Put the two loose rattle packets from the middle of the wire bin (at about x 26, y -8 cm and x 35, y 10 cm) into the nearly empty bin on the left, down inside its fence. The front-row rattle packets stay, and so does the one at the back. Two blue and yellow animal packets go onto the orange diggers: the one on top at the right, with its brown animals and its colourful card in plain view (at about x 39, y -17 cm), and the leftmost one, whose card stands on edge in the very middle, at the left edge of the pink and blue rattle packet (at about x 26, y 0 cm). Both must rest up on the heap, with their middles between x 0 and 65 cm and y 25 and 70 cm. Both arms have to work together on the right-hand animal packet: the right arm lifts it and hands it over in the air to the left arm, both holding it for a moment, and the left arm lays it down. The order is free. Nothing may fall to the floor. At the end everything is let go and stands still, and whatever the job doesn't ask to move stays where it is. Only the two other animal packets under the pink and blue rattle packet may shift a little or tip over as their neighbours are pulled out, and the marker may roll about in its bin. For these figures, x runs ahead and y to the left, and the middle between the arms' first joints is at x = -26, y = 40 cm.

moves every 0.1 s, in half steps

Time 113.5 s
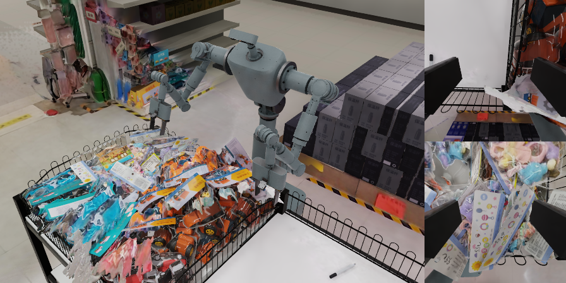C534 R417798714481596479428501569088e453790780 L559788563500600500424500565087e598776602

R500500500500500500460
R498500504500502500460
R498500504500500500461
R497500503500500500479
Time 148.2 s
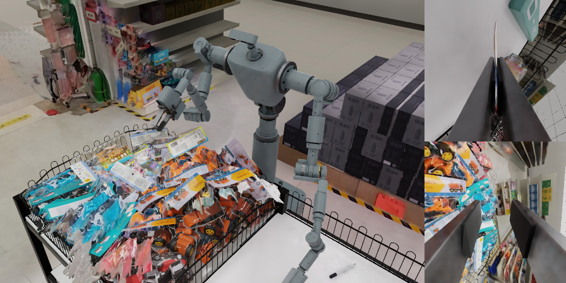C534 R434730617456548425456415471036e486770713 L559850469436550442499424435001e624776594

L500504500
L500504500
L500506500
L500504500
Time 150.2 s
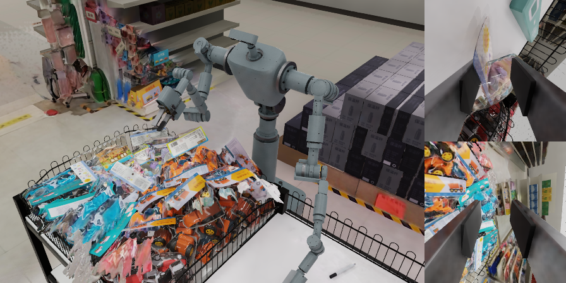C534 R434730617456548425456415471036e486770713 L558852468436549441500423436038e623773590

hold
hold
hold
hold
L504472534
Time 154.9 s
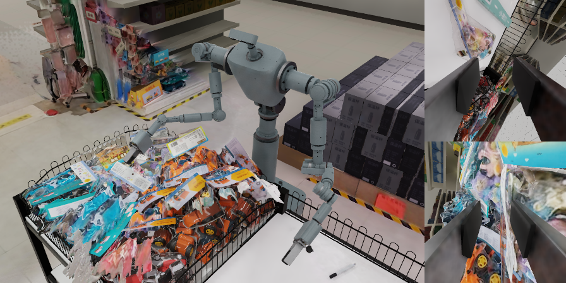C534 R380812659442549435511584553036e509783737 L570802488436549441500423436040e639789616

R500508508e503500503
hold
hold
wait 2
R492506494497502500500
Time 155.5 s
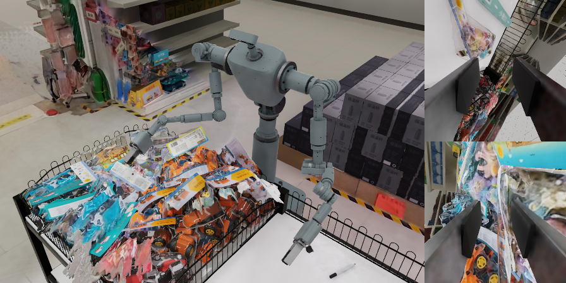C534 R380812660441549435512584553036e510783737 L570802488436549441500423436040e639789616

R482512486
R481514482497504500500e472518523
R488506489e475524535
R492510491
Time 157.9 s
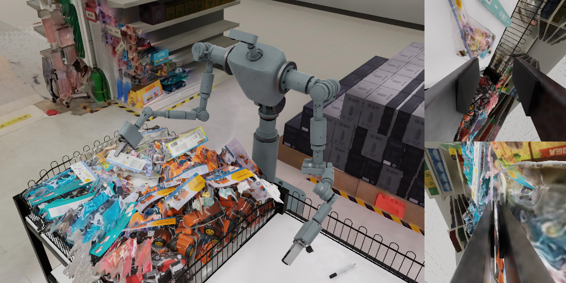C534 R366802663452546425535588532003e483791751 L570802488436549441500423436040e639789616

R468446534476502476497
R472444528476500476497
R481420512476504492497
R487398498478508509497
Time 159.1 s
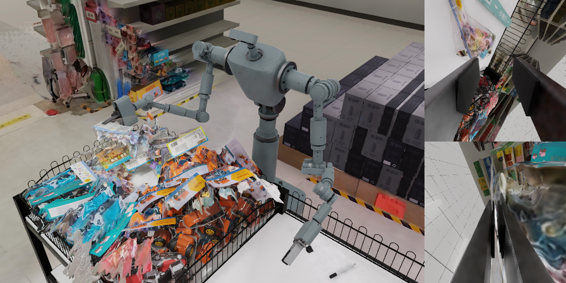C534 R362746652439502421525595484003e485786737 L570802488436549441500423436040e639789616

R537424427488508511498e521488473
R539424430488506508498e513490478
R543424434491506508498
R546424435493506507498
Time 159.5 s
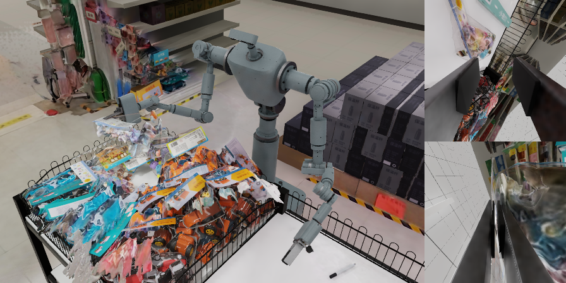C534 R370731638435493425518595476002e490781729 L570802488436549441500423436040e639789616

R552426432493504504498e523474460
R553426434493504504498e518476466
R557430435497504505498
R560434435496502504498
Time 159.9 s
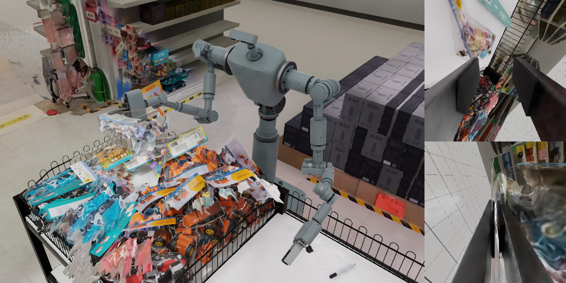C534 R382716624432488427514595471002e496775720 L570802488436549441500423436040e639789616

R565436434e510480475
R566438436499502501498e488492487
R537462464
R512488489
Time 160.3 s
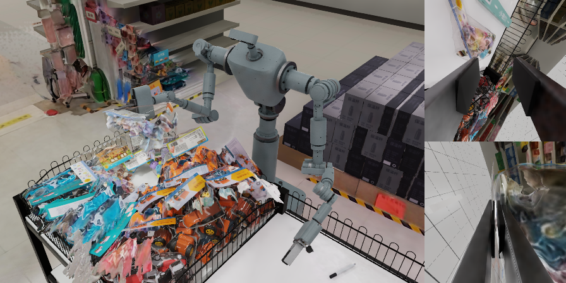C534 R392706614432486428513594469002e497772716 L570802488436549441500423436040e639789616

hold
hold
hold
hold
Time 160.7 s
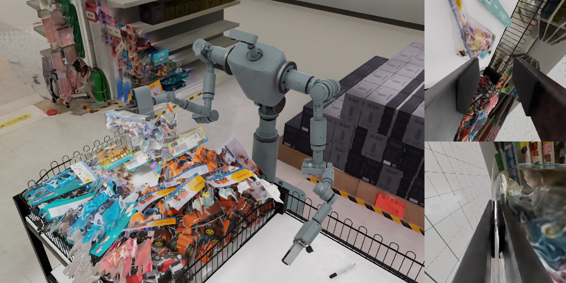C534 R392707614432487428513594470002e497772717 L570802488436549441500423436040e638789616

hold
L487498504e496500501
L453490513496504501500e486502502
L404478527491510505500e471506507
L356462546488516508500e457506509
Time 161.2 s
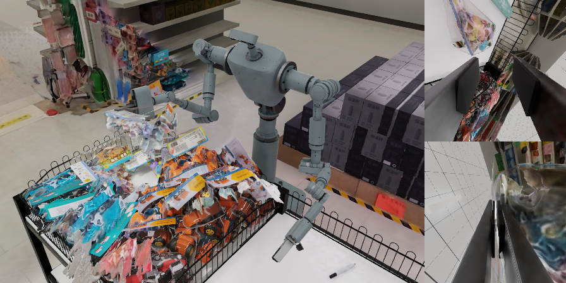C534 R392707614432487428513594470002e497772717 L556800492433546442498421439040e634790618

L318440566482520510500e443508511
L287412589479522516500e431508516
L265384619476526521500e422504518
L261350649473528527500e418502522
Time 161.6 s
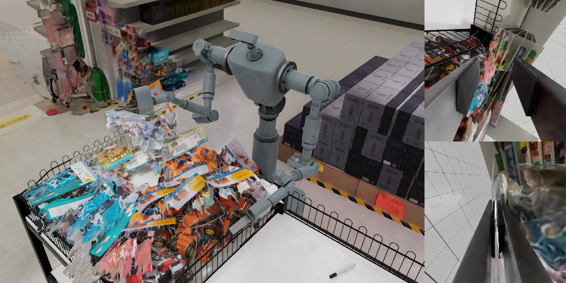C534 R392707614432487428513594470002e497772717 L511779513419527448500412453040e621791621

L269318677471530534500e412498525
L369386612483518520500e447498515
L384372625484518525500e447494515
L355300689475526538500e425490524
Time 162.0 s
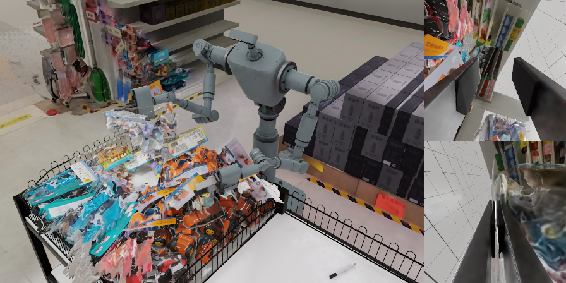C534 R392707614432487428513594470002e497772717 L478747543408501460513406467040e607790625

L406360635484520527500e445492517
L433358638486518526500e449490518
L428300696481524539500e432484526
L445270724479530546500e425480530
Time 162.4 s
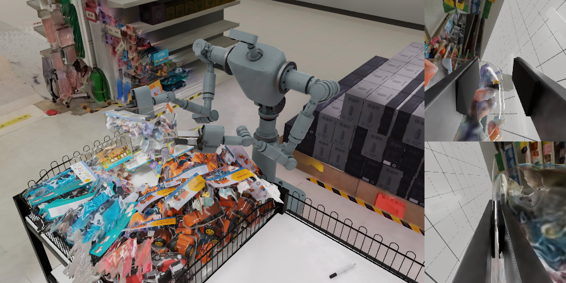C534 R392707614432487428513594470002e497772717 L462714574406477475529408475040e595788629

L480302697482524543500e438480526
L502336664487520536500e451482523
L511382624490516525500e462484518
L512430570495510515500e477490510
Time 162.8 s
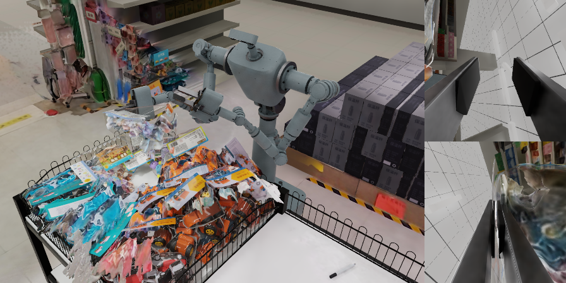C534 R392707614432487428513594470002e497772717 L461679609413451492549416479040e584784634

L504476526498504507500e493496504
L501496504
hold
hold
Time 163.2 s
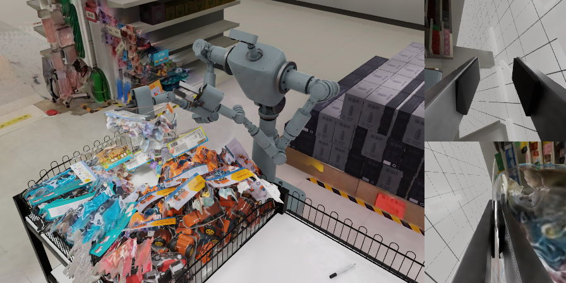C534 R392707614432487428513594470002e497772717 L462675612415448494552417479040e582783634

hold
L481508506497500494500e492494497
L432530517491498484500e474480486
L379558530482496471500e455464471
L345582534474494459500e440446457
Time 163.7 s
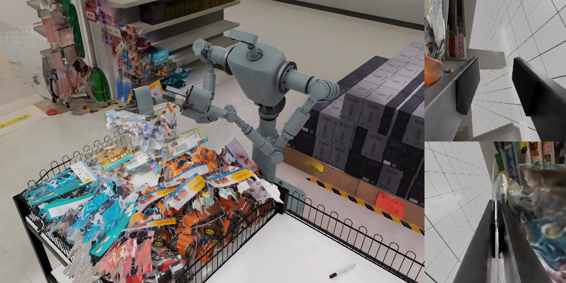C534 R392707614432487428513594470002e497772717 L444685616407463496537408488040e577778630

L338594526468490456500e433434452
L352594512464484457500e436430455
L380586495465482461500e443432463
L414562485472486472500e456442472
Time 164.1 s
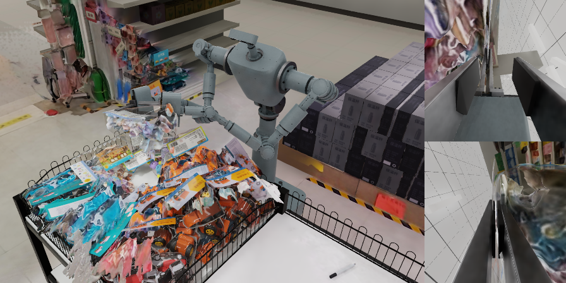C534 R392707614432487428513594470002e497772717 L415705617401491491508401513040e565765622

L451534485483490483500e474462483
L483510493492496494500e489484494
hold
hold
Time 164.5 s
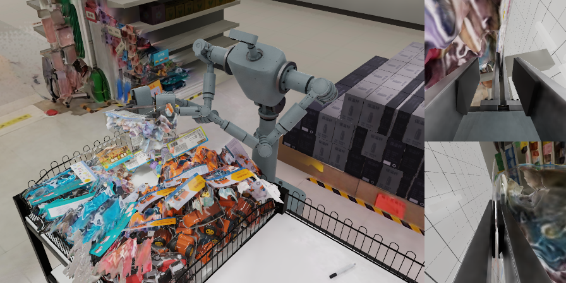C534 R392707614432487428513594470001e497772717 L411708616401495488502402519040e562761620

hold
hold
L491498492
L484496482
Re468516515 L481494479
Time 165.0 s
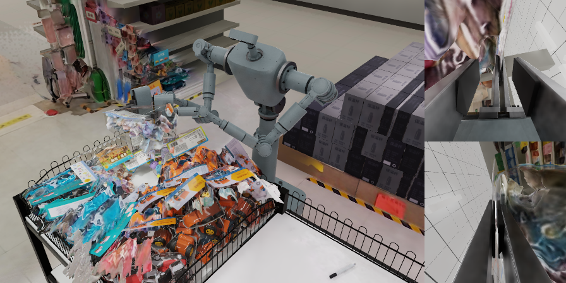C534 R392707614432487428514594470001e497772717 L409707614401495489502402519040e561759619

Re459520520 L481494479
L488496487e497480473
L489496485e499480472
Re461518519 L485496481
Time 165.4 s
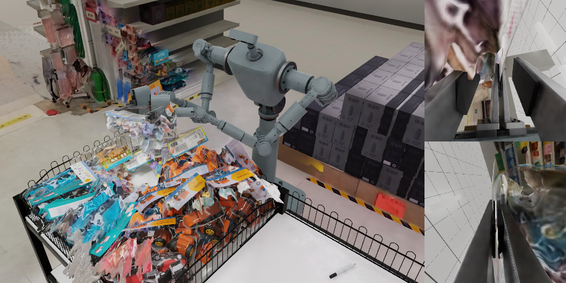C534 R392707614432487428514594470001e493774719 L406706611401495489503402519040e560755615

Re449522524 L481496479
L481496479
L489496485503500500460
L499498496503500500460
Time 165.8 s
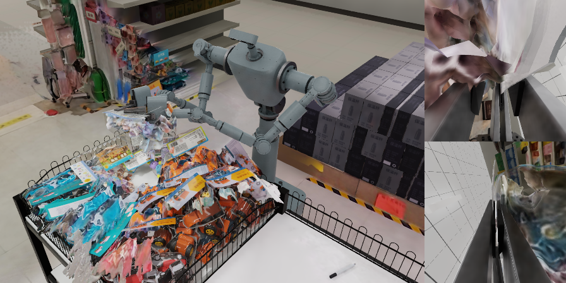C534 R392707614432486428513595470001e488776721 L403706607401495489502402519023e558752613

L500500500500500500476
L499498501494500500495e500494492
hold
hold
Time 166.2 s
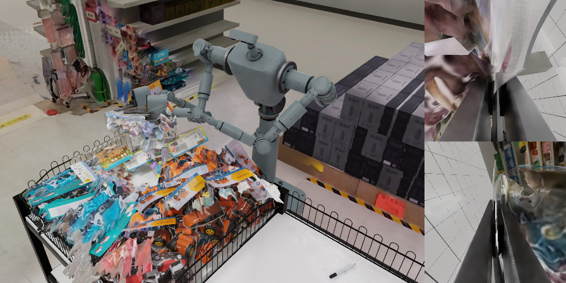C534 R392707614432487428515594469001e487776721 L403704608401494489504401516004e558752613

hold
R500500500500500500532
R500500500500500500532
R500498500497498497518e491504505
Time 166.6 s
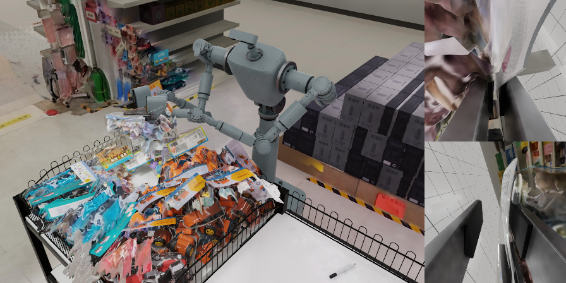C534 R392706614432486428513594470033e487776721 L403706607401496488502402519004e558752612

Re491504505
hold
hold
R508502509
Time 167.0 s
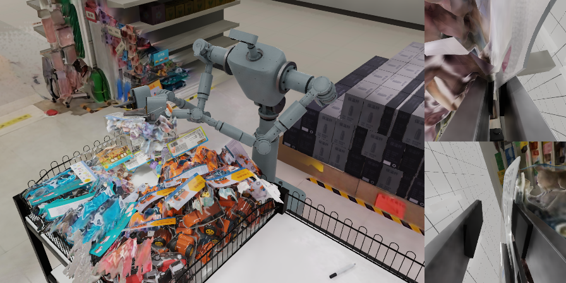C534 R392706615432486428514594470033e486777722 L403706607401495489502402518004e558752612

R516504518
R519504521
R520506520e486520529
R520504520e480522531
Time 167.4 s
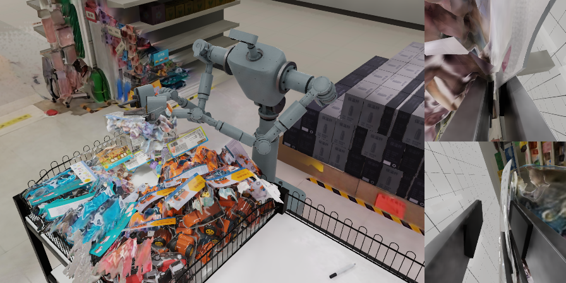C534 R396707619432486428514594469033e487780725 L403706607401495489503402518004e558752612

R513502518
R513502515
R515504514
R515504514e483514523
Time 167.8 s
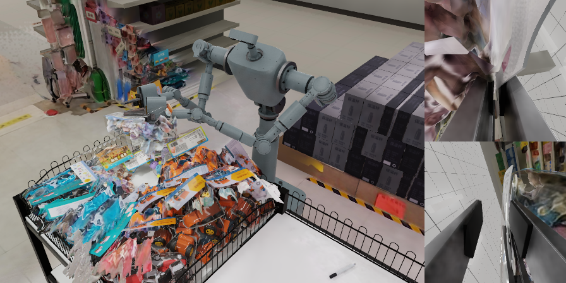C534 R399707622432486428514594469033e487782729 L403707607401496489502402518004e558752612

R512504513e476514524
R508502512 Le502494490
R509502510 Le502494490
R509504508
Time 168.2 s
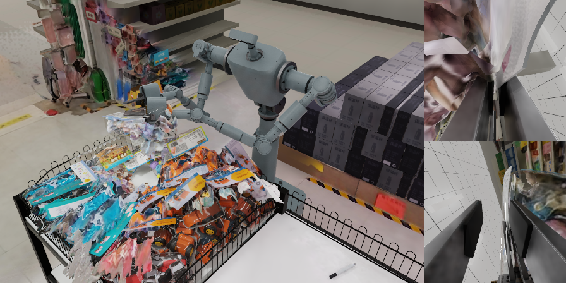C534 R401707624432486428514594469033e485784732 L403707607401496488502402518004e559751611

R508504509e485508516
R507502507e481508517
R505500506
R505502506
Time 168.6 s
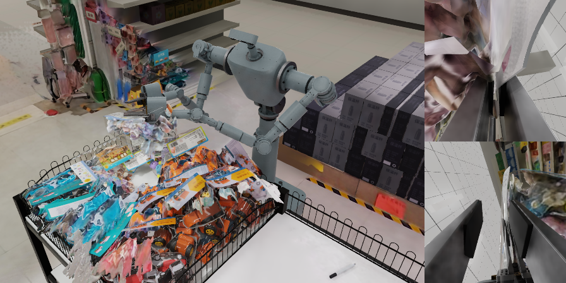C534 R403708626433486428514594469033e483785734 L403707607401496488502402518004e559751611

R504502504
R504488502 L500486500
R503474500e475492490 L500472500
R500478500e476496494 L500478500
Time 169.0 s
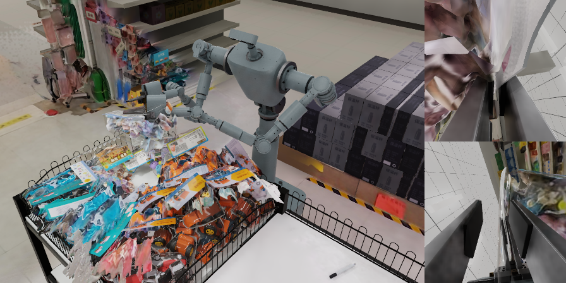C534 R403705626433486427514594469033e482784733 L403704607401496488502402518004e558749610

R499492501 L500492500
hold
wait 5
L508502479501496499496e504506502
L535508423507488496496e519520494
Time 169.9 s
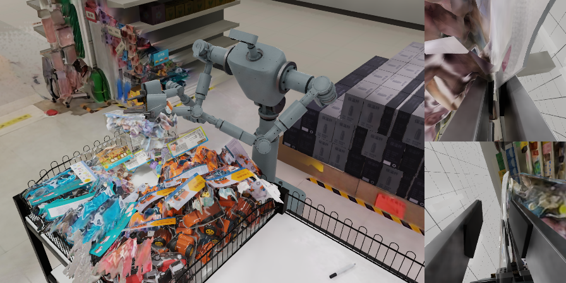C534 R403704626432486428514594469033e480784733 L405703603401496486501402517004e559750609

L572518352512478492496e538536482
L615532298513472488496e557548476
L657544271514470485496e572558473
L694554270512470484496e582562475
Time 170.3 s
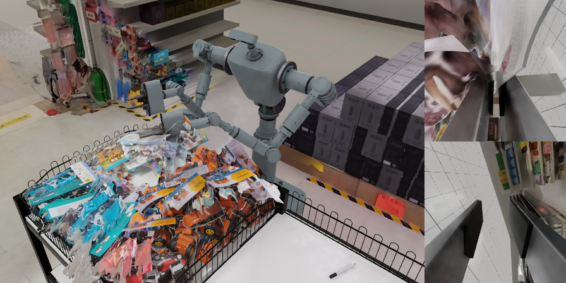C534 R403704626432486428514594469033e480784733 L432710561406509467488401508004e571760605

L720556290509472484496e589560479
L731554323505478482496e589554482
L724544364501484483496e584546486
L698528403496488487496e574538493
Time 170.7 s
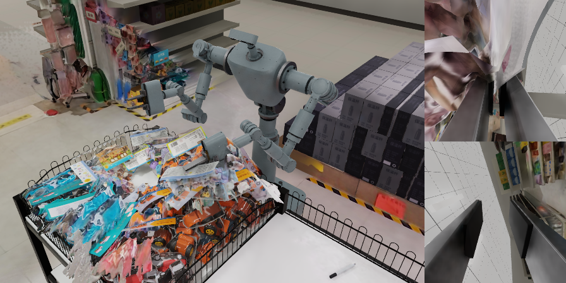C534 R403704626432486428514594469033e480784733 L478722527414522454474403503004e588770602

L652520439493492490496e558528496
L591512470496496493496e536516498
L535504491e513506499
L506500497
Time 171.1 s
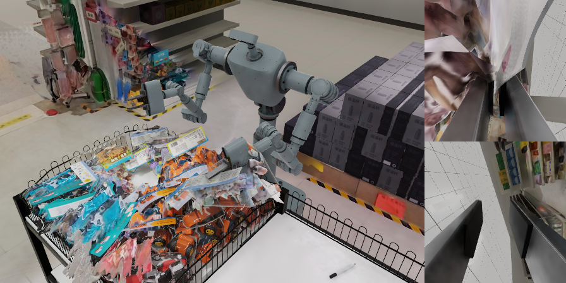C534 R403704626432486428514594469033e480784733 L495724521416525451470405504004e595774601

hold
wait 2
L506512492501500499496e501502501
L517548468506498492496e507502499
L536594438514496485496e516504497
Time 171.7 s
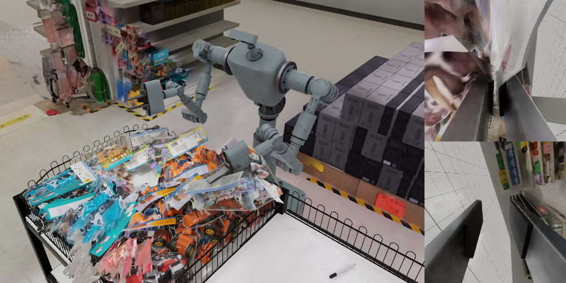C534 R403704626432486428514594469033e480784733 L497730517417529452466406501004e596774601

L556640415522498483496e524504494
L579674408529498482496e532506493
L603696411536498484496e534506493
L620706425540500488496e537506494
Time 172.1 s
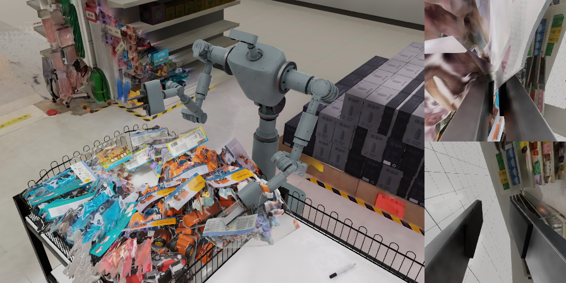C534 R403704626432486428514594469033e480784733 L511762501422547459455412484004e601775600

L632704446544500498496e540506494
L632688471543500510496e541506495
L625666493543500521496e539506495
L614636508538498530497e537504494
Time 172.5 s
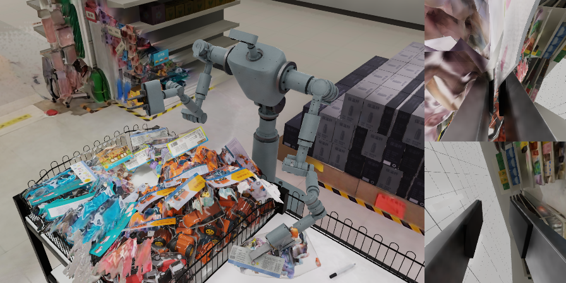C534 R403704626432486428514594469033e480784733 L541806495417551479462419456003e610776598

L597602515530494540497e534504496
L581570516523490544497e531502496
L569544514517488543498e529502496
L556522509512488540498e524500494
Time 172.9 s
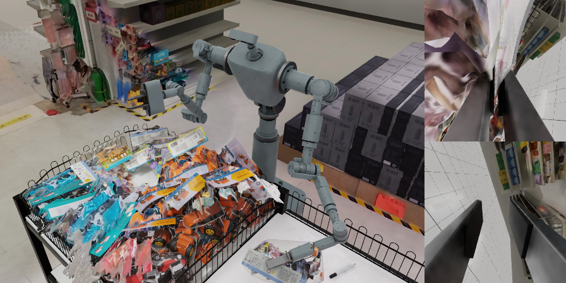C534 R403704626432486428514594469033e480784733 L557820499406526479490419442002e616777598

L544508504507488534498e519500497
L533502500504488526498e513500499
L518500500503492516498e506502500
L506500500501498507498e503500500
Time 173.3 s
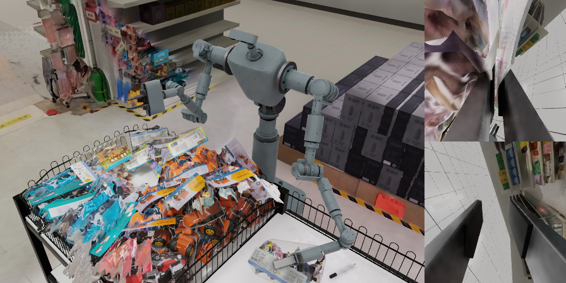C534 R403704626432486428514594469033e480784733 L562820499404512474507421440002e619777598

hold
hold
hold
hold
L500502500
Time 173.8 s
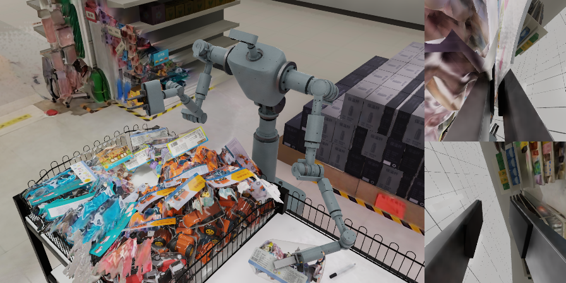C534 R403704626432486428514594469033e480784733 L562820499404511474507421440002e619777597

L500504500
L500504500
L500504500
L500504500
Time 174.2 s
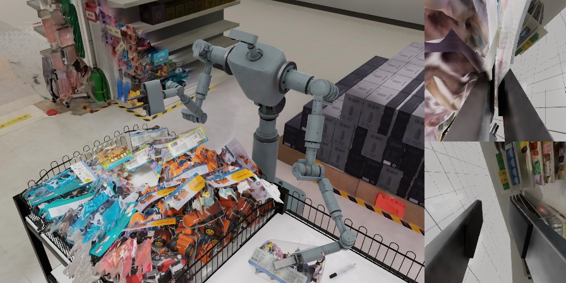C534 R403704626432486428514594469033e480784733 L562821499404511474507421440002e620777597

L500506500e510506505
L500506500e512506505
L501506501
hold
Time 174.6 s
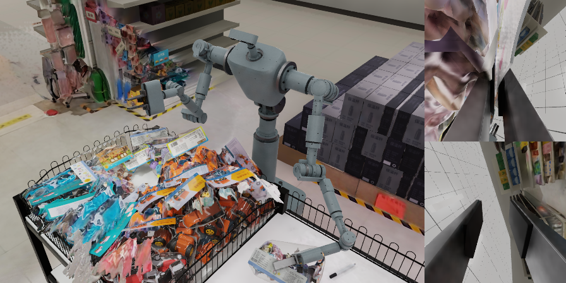C534 R403704626432486428514594469033e480784733 L562821499404511474508421440002e621777597

L500504500
L500506500
L500506500
L500504500
